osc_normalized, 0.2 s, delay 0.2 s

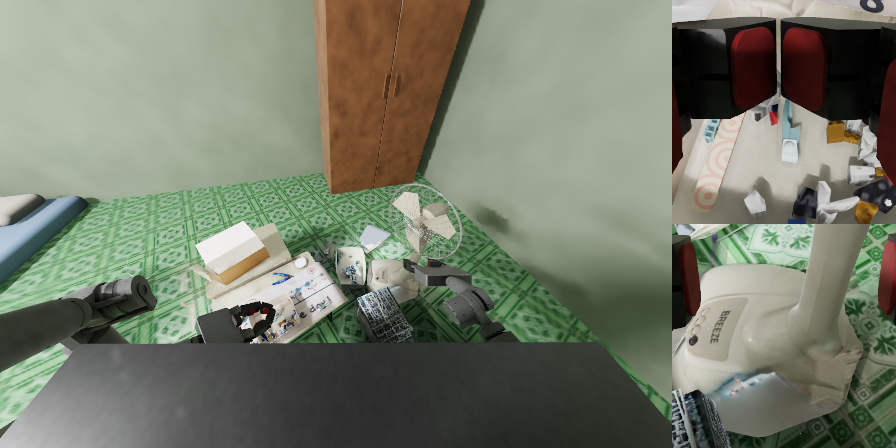R 693 -421 154, 73 -2 -68, -2 -100 2, 106. L 479 308 81, 56 -62 -55, -75 -67 0, 3. Base. Camera 134 -1 995, 71 1 -70, 0 -100 -1

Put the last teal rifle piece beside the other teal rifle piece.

[0.000, 0.000, 0.000, 0.000, 0.000, 0.000, -1.00, -0.050, 0.015, -0.052, -0.031, -0.013, -0.010, 0.88, 0.000, 0.000, 0.001]
